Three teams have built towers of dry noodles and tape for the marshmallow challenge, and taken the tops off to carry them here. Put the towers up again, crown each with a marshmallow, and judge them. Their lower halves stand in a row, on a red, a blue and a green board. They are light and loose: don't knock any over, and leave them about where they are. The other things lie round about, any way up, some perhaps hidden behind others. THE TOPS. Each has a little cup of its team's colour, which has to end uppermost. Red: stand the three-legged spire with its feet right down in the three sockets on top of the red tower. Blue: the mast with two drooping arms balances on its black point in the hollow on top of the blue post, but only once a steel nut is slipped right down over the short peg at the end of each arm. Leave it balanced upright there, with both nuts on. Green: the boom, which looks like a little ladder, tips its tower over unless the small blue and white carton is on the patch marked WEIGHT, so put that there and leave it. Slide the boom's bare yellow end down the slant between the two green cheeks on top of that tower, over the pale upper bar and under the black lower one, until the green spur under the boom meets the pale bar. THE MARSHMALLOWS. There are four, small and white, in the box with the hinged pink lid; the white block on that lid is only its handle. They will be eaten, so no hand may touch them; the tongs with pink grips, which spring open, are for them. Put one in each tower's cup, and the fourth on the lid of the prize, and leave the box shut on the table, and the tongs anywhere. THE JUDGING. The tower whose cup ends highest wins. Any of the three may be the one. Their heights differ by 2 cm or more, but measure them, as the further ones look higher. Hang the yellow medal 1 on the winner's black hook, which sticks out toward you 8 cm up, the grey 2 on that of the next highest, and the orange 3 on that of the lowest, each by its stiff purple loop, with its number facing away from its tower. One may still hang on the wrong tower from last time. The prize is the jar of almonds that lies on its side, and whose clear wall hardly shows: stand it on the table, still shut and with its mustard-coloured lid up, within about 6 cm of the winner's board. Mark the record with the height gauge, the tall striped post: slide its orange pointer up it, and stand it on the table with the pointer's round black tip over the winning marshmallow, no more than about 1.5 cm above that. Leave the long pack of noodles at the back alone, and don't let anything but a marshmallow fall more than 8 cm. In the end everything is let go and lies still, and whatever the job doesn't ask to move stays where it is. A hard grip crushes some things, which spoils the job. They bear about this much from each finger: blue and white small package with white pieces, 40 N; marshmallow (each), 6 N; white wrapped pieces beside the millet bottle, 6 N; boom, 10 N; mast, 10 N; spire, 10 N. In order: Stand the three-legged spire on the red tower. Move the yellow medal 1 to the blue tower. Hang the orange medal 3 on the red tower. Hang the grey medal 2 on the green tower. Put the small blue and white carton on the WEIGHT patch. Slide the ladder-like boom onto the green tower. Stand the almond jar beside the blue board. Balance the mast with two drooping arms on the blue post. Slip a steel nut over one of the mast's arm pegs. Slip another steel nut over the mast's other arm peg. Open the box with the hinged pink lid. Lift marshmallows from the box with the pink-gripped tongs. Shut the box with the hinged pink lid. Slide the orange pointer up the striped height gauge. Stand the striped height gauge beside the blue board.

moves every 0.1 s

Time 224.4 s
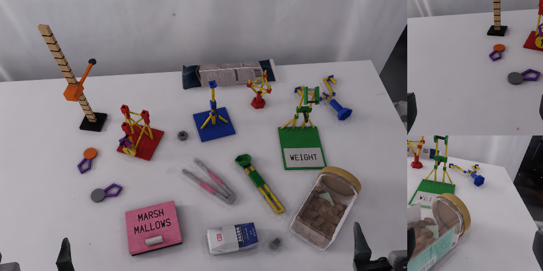C555 R576643297507528596599484498105 L417644289479535591598512518104

R493493504499496501460
R486487508498493502460
R478475516499489503460
R473466522500487504462
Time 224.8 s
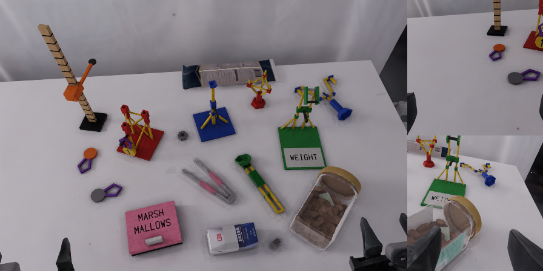C555 R571641299498532595599486506051 L417644289479535591598512518104

R469461531501486505474
R466459536501486506490
R465460543502488506500
R466461547503490507500
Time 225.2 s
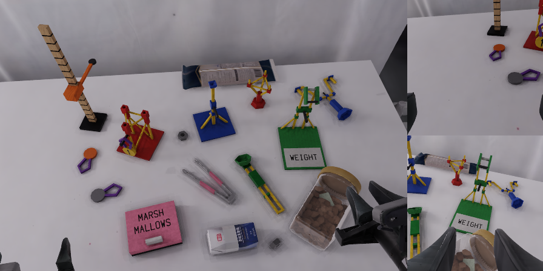C555 R560630310482533593597491522033 L417644289479535591598512518104

R467464551504493508500
R468465554505495509500
R469468558505499509500
R470470561506502509500
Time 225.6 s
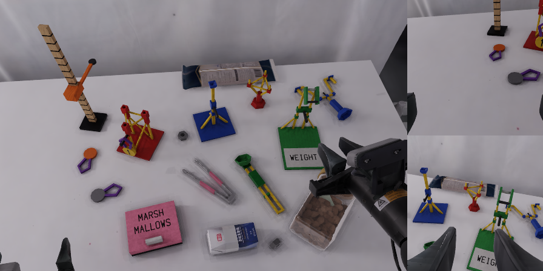C555 R549620327474530592596500527033 L417644289479535591598512518104

R473476564506505507500
R477482565505508507500
R480492566504510507500
R482498566504512506500
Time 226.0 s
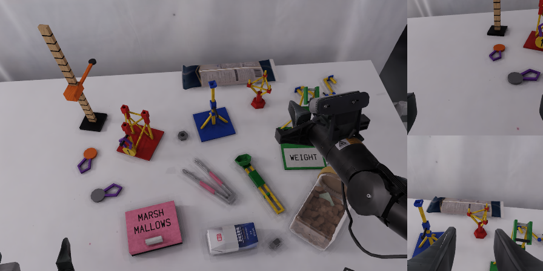C555 R539618349479526594598508520033 L417644289479535591598512518104

R484510564503513504500
R485518562501514503500
R486530556499514502500
R487537552498515500500
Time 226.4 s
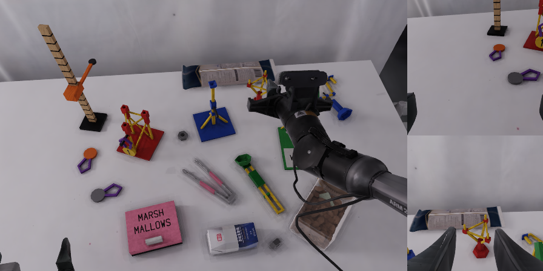C555 R533627369492527596599511505033 L417644289479535591598512518104

R489546546497515499500
R491551541497515498500
R493557534496514497500
R495560529496514496500
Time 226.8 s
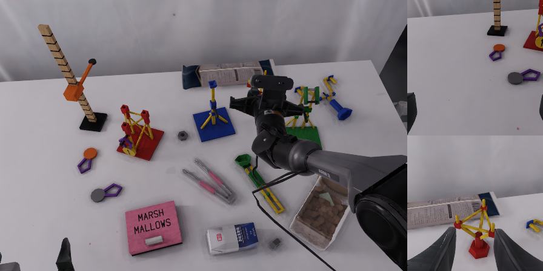C555 R529646381508532594599509488033 L417644289479535591598512518104

R497558522495513495500
R499556517495512495500
R501545514496509495500
R503537513498508496500
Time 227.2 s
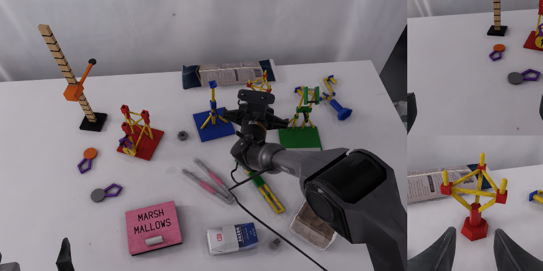C555 R529664386520537591597503477033 L417644289479535591598512518104

R505522515499505497500
R507510517501503498500
R505502513
R505498508
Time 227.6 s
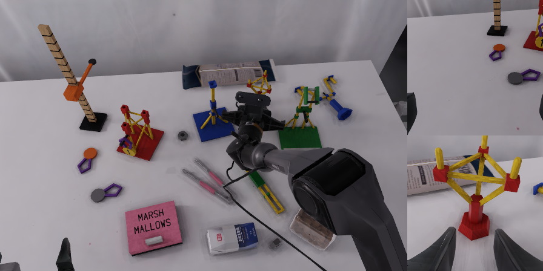C555 R530671390525538589596501473033 L417644289479535591598512518104

R503497504
R501497503
R501496503
R501496503
R501497503
R501497503
R501497503
R501497503
R501497502
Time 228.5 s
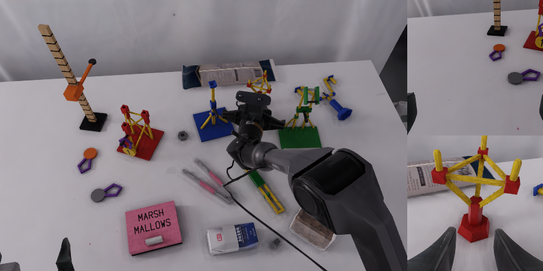C555 R530671391525537589596501473033 L417644289479535591598512518104

R501497502
R501498501
R501498501
R501498501
R502498501
R501498501
R501498501
R501498501
R501498501
R501498501
R501498501
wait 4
R502499507
R504500514
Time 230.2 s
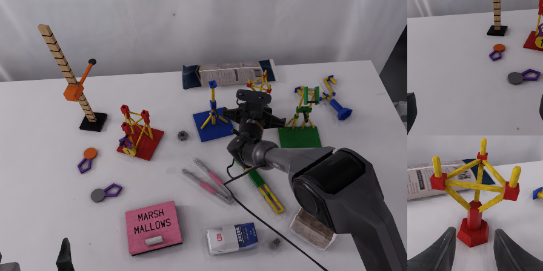C555 R530670393525536590596500473033 L417644289479535591598512518104

R504501512
R503506511
R501509509
R500509509
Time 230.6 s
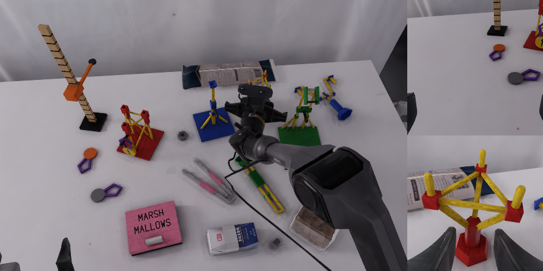C555 R532670397526535590596500472033 L417644289479535591598512518104

R500509508
R500508507
R500509507
R500508504
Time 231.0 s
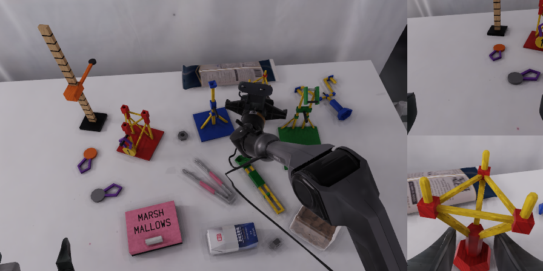C555 R532670400526535590596499473033 L417644289479535591598512518104

R500508504
R500508505
R500508504
R500507502
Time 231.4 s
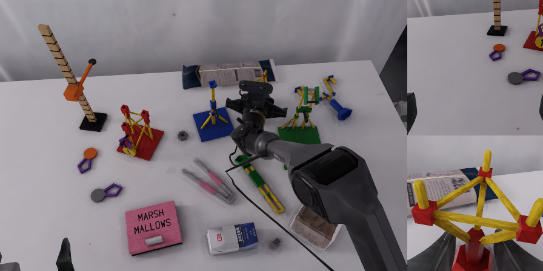C555 R533671401526535590596499473033 L417644289479535591598512518104

R499507500
R498506499
R498506499
R498506499
R498506499
R498506498
R498506498
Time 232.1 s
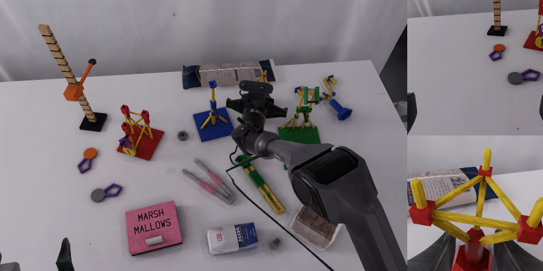C555 R533672402525535590596499473033 L417644289479535591598512518104

R498505499
R498505499
R499504499
R499504499
R498504499
R499504499
R499503499
R498503499
R499503499
R498503499
R498503499
R499503499
R499503499
R498503499
R498503499
R499503499
R499503499
R499503499
R499503499
R498503499
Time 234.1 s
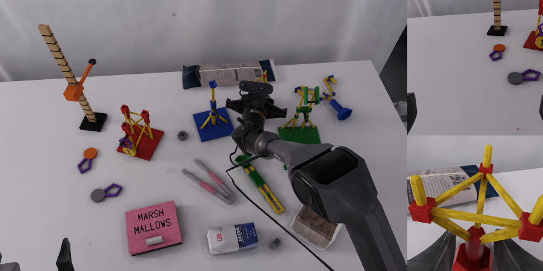C555 R533672402525536590596499473033 L417644289479535591598512518104

R499503499
R499502499
R499502499
R499502499
R499502499
R499502499
R499502499
R499502499
hold
R499503499
R499504499
R499503499
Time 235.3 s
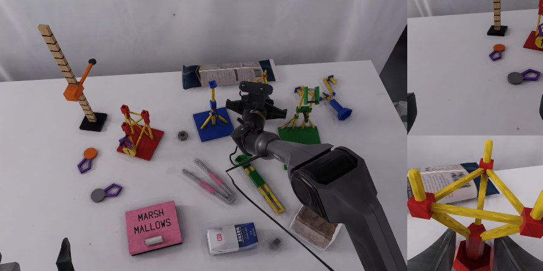C555 R533673401525537590596500473033 L417644289479535591598512518104

R499502499
hold
hold
R499501499500500500495
R499501499500500500495
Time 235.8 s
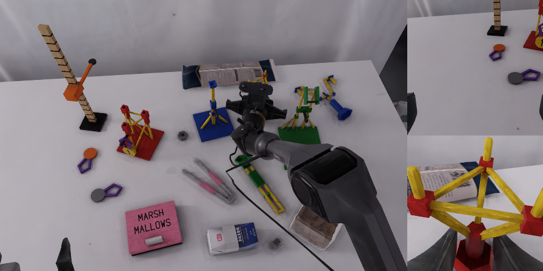C555 R533673401525537590596500473030 L417644289479535591598512518104

R499501500500500500495
R499501500500500500495
R500501500500500500495
R499500500500500500495
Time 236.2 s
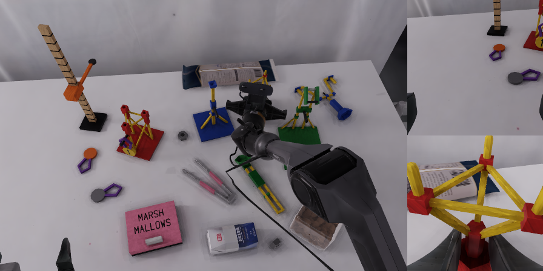C555 R533674401525537589596500473023 L417644289479535591598513518104

R499499500500500500495
R499499500500499500495
R499499500500499500495
R499499500500500500495
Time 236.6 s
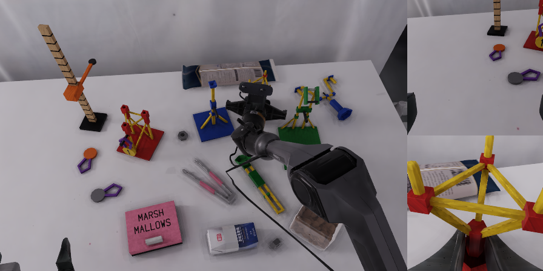C555 R533674401525537589596500473016 L417644289479535591598513518104

hold
hold
hold
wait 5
R501488500 L505492504498502496460
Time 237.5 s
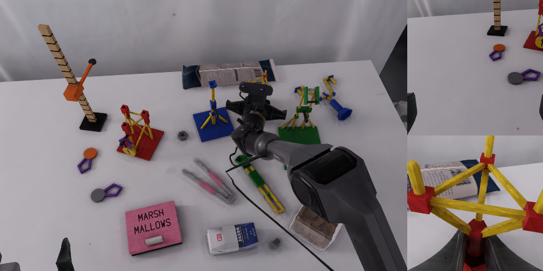C555 R533674401525538589596500473015 L417644289479536591598512518098

R501477500 L511483508496504493460
R498462500502499505500 L518472516493506488465
R495453500503499510500 L523466521491507483484
R490450501504498521500 L528464530489507480495
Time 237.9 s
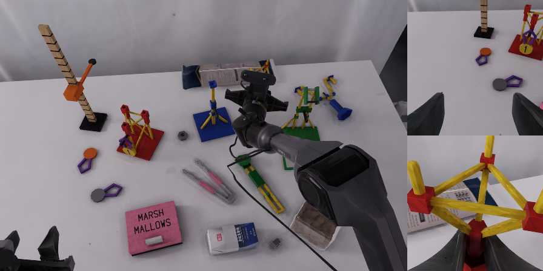C555 R531662401523537590596508473015 L422636294489544589599503511056

R488452501505498529500 L532464535487507478500
R485454500505497536500 L534467541485506478500
R483456499505497540500 L536469544485505478500
R480458497504496542500 L538472548485504478500
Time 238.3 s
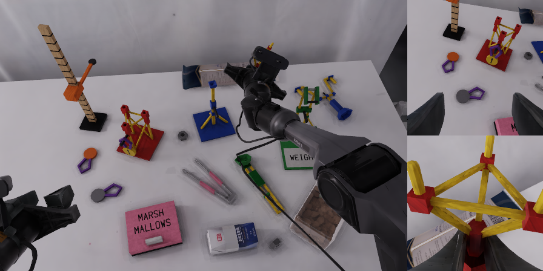C555 R526647402506538592586545476015 L431624308506557582598482506056

R478459495503496542500 L539474551485503478500
R475462493501495542500 L539476554487502477500
R473464491499494542500 L540476556488502477500
R469468489497493542500 L540478558490501476500
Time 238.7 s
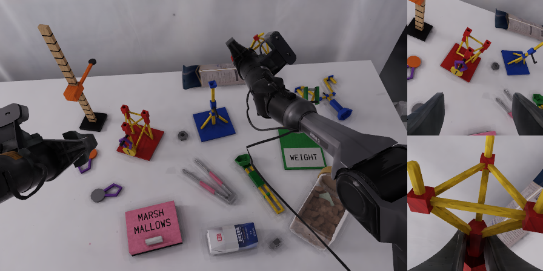C555 R518634400485536592557579478015 L441616327522564573592460508056

R465471487495491542500 L541478560491501476500
R459476485492490540500 L540481558493500477500
R454479483490489539500 L539483556494500478500
R451482480487489537500 L535487549495500480500
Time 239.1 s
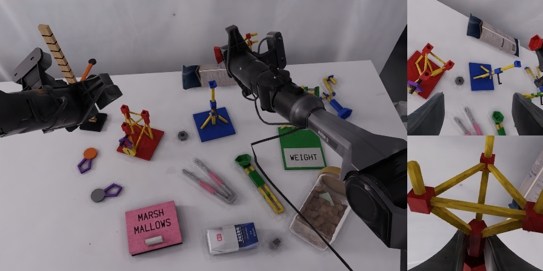C555 R506628395463534586520594471015 L451611348536562569580441511056

R449482478485489538500 L531490543495500482500
R447482474483488536500 L526493534496500485500
R446483472481488535500 L523494527497500488500
R447485468479487532500 L516496515498501492500
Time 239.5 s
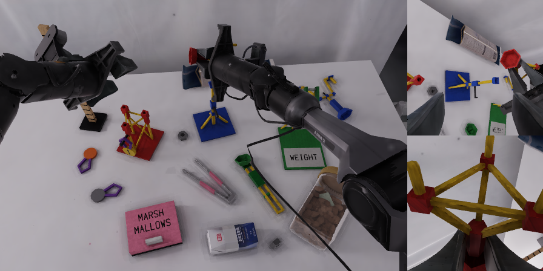C555 R490624388442532575485586452015 L457610360544559568570431515056

R448486466477487531500 L511497506499501495500
R452489464476488528500 L508498500499501497500
R455490464475489525500 L507498499
R461492467477490521500 L506498499
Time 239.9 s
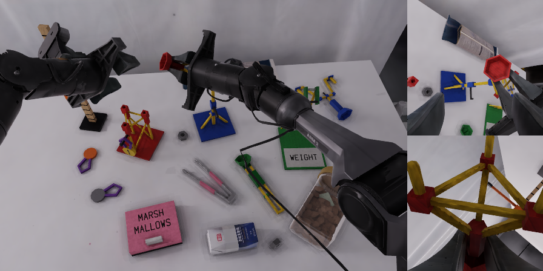C555 R475620377425530560468562428015 L458610361545558568569429515056

R467492469479490518500 L506498500
R474494474483492513500 L506498500
R480496479486493510500 L506499499
R487498486492495506500 L506499499
